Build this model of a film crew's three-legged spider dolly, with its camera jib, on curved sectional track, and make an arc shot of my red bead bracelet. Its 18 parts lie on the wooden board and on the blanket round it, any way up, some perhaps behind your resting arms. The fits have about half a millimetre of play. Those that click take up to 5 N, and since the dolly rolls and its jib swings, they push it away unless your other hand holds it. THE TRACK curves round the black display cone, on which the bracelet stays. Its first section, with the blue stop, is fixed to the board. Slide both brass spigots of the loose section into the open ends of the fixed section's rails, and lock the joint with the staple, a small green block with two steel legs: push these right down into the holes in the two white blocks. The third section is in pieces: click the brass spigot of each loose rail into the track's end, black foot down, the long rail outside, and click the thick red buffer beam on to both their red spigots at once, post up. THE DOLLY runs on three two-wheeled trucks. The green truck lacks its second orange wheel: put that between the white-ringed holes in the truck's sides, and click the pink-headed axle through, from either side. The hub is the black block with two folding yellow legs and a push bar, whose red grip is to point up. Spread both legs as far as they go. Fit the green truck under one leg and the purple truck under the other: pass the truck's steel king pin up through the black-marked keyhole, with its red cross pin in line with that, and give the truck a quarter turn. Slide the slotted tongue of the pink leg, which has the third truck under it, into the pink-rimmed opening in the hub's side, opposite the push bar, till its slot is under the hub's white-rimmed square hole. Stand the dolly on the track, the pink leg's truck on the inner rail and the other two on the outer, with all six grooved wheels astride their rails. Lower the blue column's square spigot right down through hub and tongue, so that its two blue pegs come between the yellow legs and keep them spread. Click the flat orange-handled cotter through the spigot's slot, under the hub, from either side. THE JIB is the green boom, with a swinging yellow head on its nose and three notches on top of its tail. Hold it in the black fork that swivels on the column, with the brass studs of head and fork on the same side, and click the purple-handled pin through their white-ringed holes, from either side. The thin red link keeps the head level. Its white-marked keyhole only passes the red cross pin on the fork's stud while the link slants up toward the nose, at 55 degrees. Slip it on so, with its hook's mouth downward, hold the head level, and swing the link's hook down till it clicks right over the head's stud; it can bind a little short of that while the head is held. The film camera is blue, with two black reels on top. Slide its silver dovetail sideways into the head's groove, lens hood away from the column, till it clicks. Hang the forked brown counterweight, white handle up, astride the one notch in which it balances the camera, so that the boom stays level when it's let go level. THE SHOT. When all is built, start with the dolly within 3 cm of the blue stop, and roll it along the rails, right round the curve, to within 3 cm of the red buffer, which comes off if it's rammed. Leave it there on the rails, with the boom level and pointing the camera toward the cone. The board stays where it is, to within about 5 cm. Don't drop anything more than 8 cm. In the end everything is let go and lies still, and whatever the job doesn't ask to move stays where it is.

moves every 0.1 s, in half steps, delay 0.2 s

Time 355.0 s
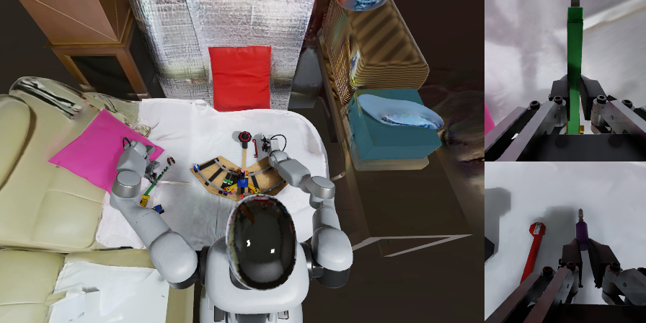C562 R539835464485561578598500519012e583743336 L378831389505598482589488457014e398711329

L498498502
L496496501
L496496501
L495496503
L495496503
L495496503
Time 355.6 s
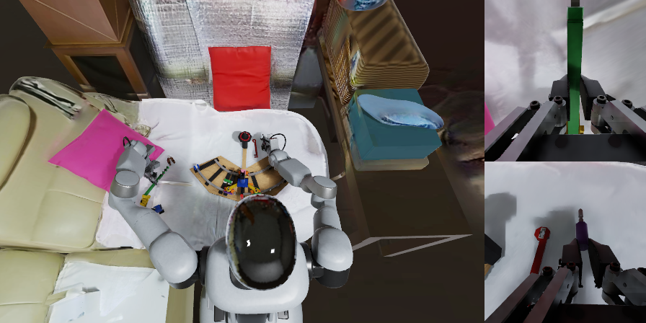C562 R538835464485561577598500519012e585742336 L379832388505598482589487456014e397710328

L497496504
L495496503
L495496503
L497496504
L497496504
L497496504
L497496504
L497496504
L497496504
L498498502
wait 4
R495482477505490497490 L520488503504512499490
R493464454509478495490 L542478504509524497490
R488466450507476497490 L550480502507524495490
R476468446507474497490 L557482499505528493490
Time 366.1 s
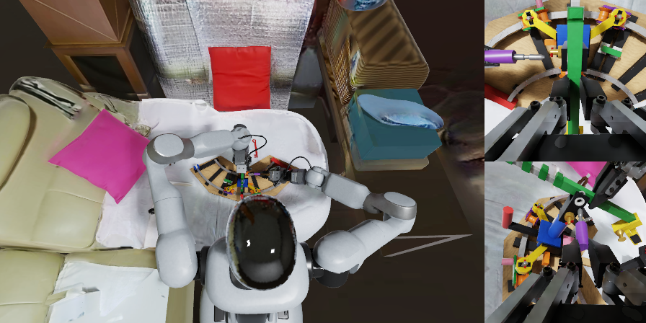C562 R523797387417547529505454589012e638716308 L503800394504600499400504505013e435679351

L500506500e494516501
Le494514501
hold
hold
hold
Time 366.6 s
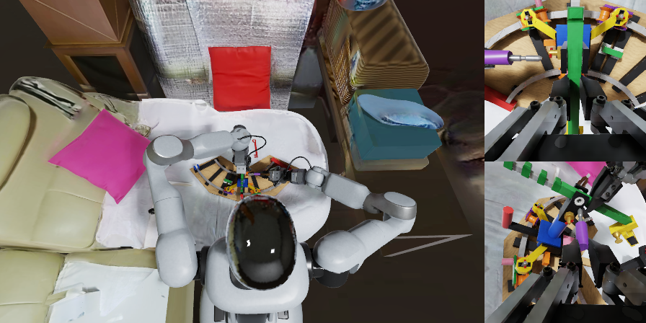C562 R523797387417547529505454589012e638716309 L503801394504600499400504505013e434681351

R494502501502498502490
R488504502504498503490
R491504503
R491502503502498502490
R489504504504498503490
R491504503
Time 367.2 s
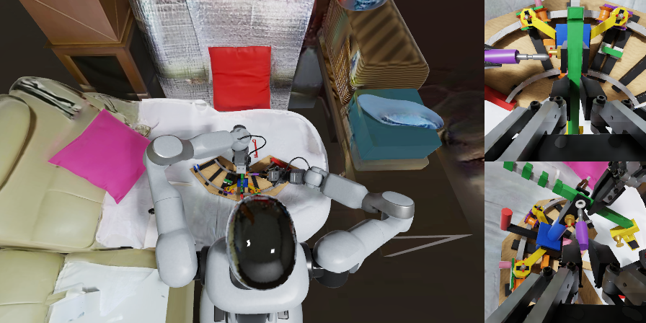C562 R520798388415545528504452588012e637717310 L503801394504600499400504505013e434681351

R494502501
R491500503
R494500501
hold
hold
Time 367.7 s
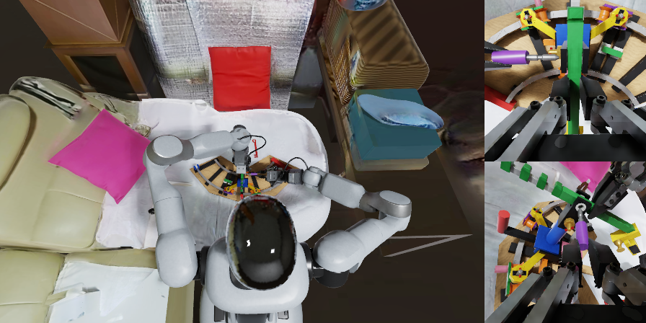C562 R518798388415544528504452587012e636718311 L503801394504600499400504505013e434681351

hold
R500500502
R498500502
R494500501
R491500503
R490500500
R492500501
R492500501
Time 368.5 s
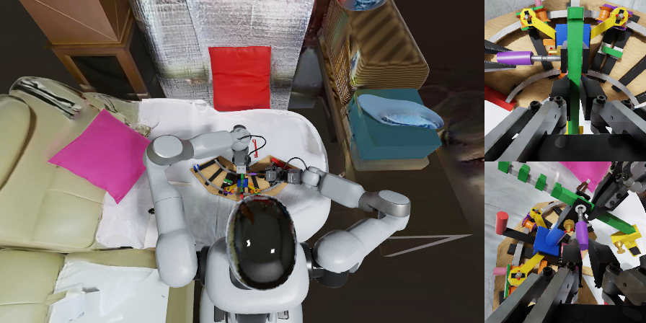C562 R517798388415544529504452587012e635719311 L503801394504600499400504505013e434681351

R492500501
R490500500
R500500500
R500500500 L503500496
L503500496
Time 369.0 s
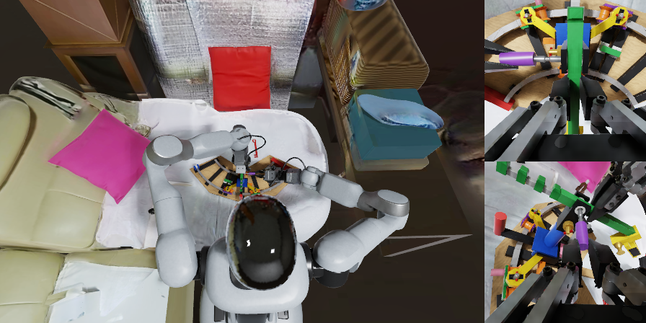C562 R516798389415544529505451587012e635719312 L502801395503600499400503505013e434681351

hold
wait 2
L502500502
R500500500 L501500504
L501500504
hold
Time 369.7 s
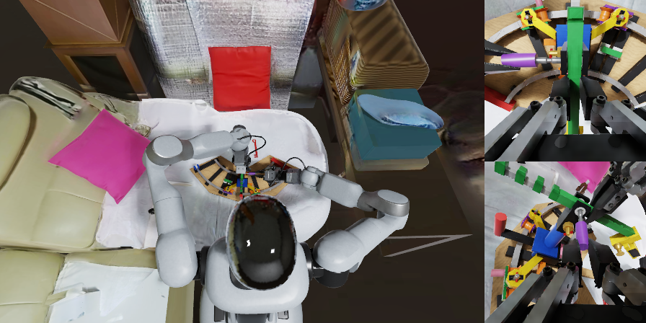C562 R516798388415544529504451587012e635719312 L503801394504600499400504505013e434681351

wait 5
R498500500
R494500499
R492500499
R492500501
R492500501
R492500501
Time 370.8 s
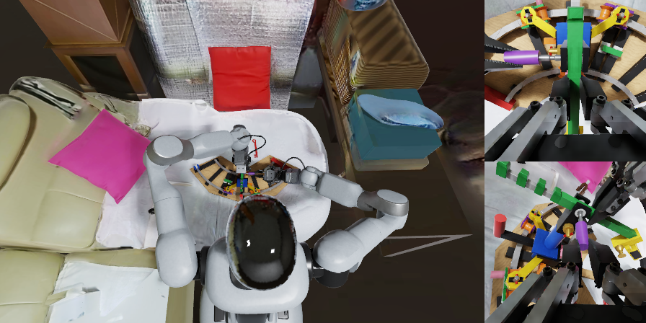C562 R515798388415544529504452587012e634719312 L503801395503600499400504505013e434682351

R494500501
R494500501
R494500499
R496500499
R500500500
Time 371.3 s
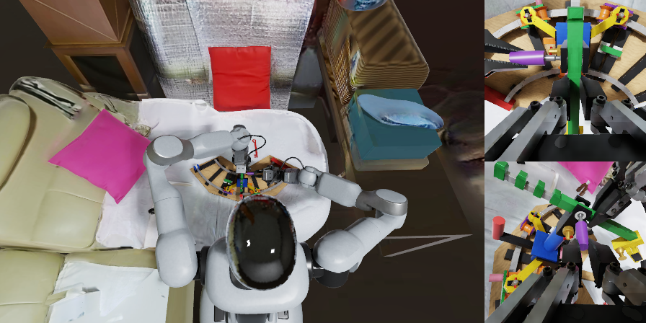C562 R514798389415544529504452587012e634720313 L503801395503600499400503505013e434682351

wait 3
R494500499
R490500500
R486500500
R484500500
R484500500
R484500500
R482500499
R500500500 L505500497
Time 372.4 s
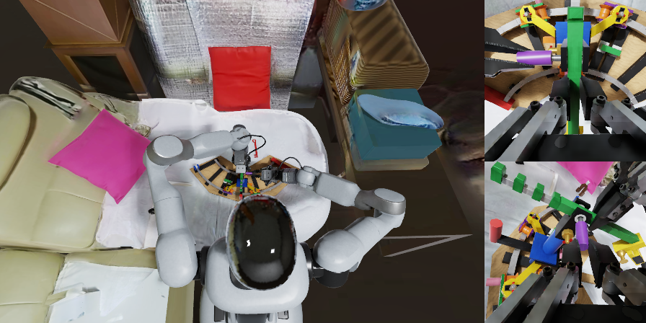C562 R512798389415545529505452587012e633720314 L502801395503600499400503505013e434682351

R500500500 L507500497
L507500497
L507500497
L507500497
R496496497500500498490 L505500497
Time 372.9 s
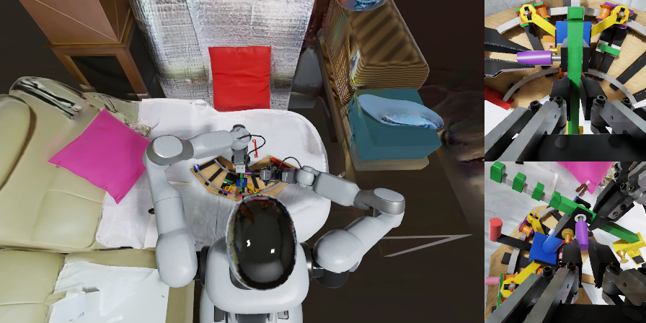C562 R512798389415545529504452587012e633720314 L502801395503600499400503505013e434681351

R497494495 L505500497
R492496497 L507500497
R488496496 L505500497
R484496498 L505500497
R482496497 L507500497
R500500500 L507500497
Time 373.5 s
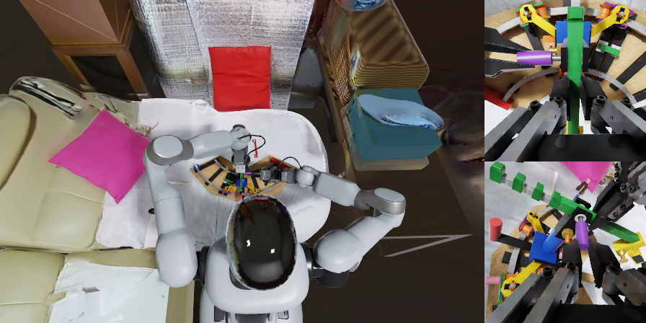C562 R511798389416546529504452587012e633720314 L502801395503600499400503505013e434681351

R500500500500500500490 L509500495
R500500500 L509500495
R500498498 L507500495
R500496498 L507500495
R500498498 L507500495
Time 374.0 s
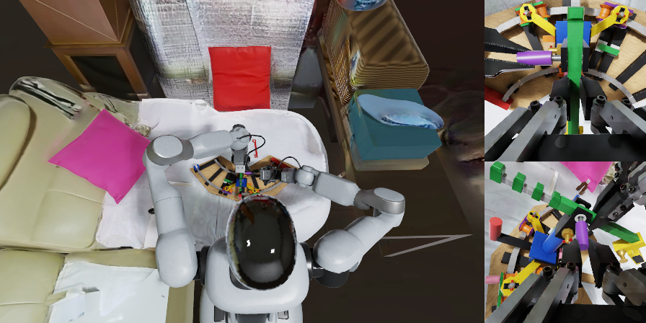C562 R511798389416546529504452587012e633720314 L502801395503600499400503505013e434681351

L507500497
L505500497
L505500497
L505500497
L505500497
R500496498 L505500497
R503494496 L505500497
R503494496 L504500499
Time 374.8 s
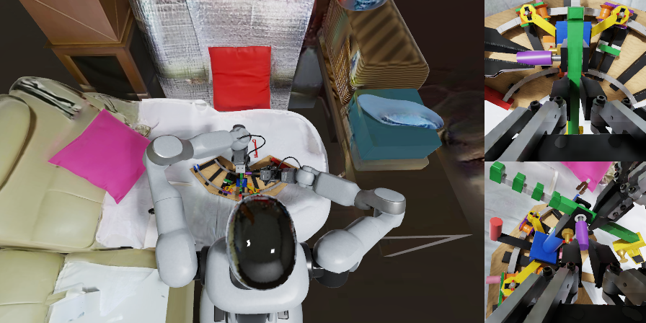C562 R512798389416546529504452587012e633720314 L502801395503600499400503505013e434681351

R500496500
R498496500
R496496499
R496496499
R496496499
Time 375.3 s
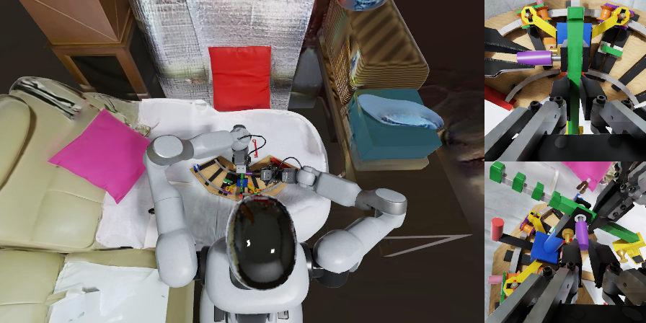C562 R512798389416546529504452588012e633720314 L503801395503600499400504505013e434682351

R496496499
R496496499
R498496500
R498496500
R498496500
R498496500
R498496500
R498496500
R498496500
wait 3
R494498501
R490498500
R488498500
R486498500
R484494498
R483490493500498502490 L503500496
R481488491 L505500497
R479488491 L505500497
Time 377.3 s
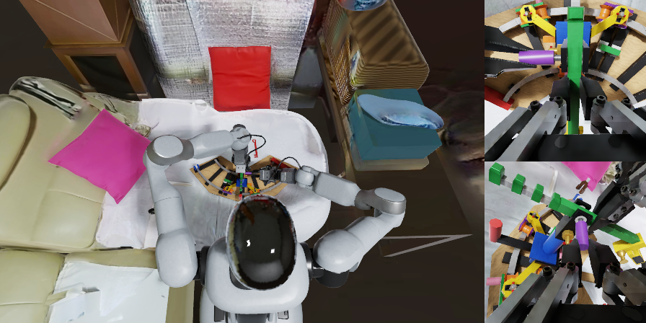C562 R511798389417547530504452588012e633720314 L502801395503600499400503505013e434682351

R477488492 L505500497
R475486492501496504490 L507500497
R477486492501496504490 L507500497
R481488493 L507500497
R481488493 L507500497
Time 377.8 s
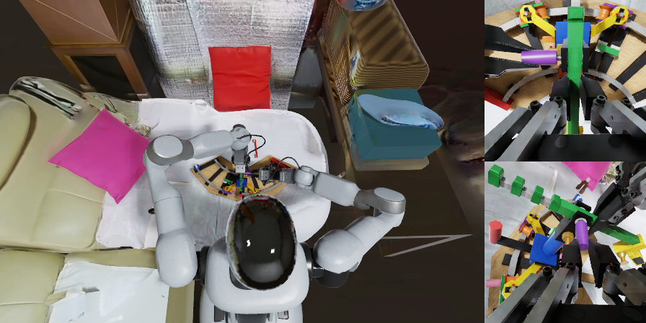C562 R510798389417547530505452588012e633720315 L502801395503600499400503505013e434681351

R481488493 L507500497
R481488493 L507500497
R483488493 L507500497
R483488493 L507500497
R483488493 L507500497
R479488493 L507500497
R475488492 L507500497
R471488493 L507500497
R471488491 L509500497
R475488492 L509500497
R477488492 L511500496
R479488491 L511500496
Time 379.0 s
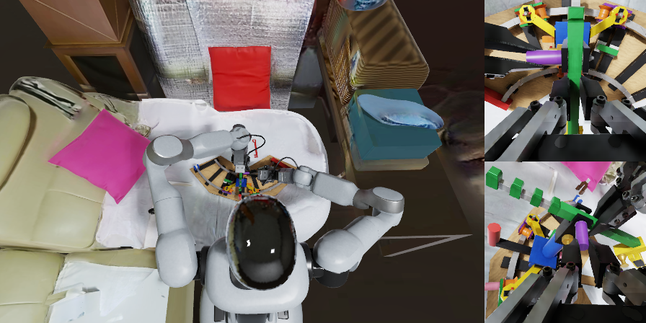C562 R509798389417547530505452588012e632720315 L501801395502600499400502505013e434681351

R479488491 L511500496
R479488491 L511500496
R479488491 L511500496
R479488491 L511500496
R479488491 L511500496
R487490492 L511500496
R495494493 L511500496
R493494493501496504514 L511500496
R491494493501496504510 L511500496
R493496495500498502508 L509500497
